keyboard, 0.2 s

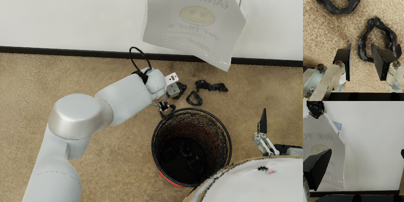R 305 672 221, 10 -5 99, 99 -2 -11, 98. L 49 1162 407, 18 98 9, 45 0 -89, 32. Camera 1180, 0 94 34, 100 0 0

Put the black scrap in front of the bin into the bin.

L> f3 x1
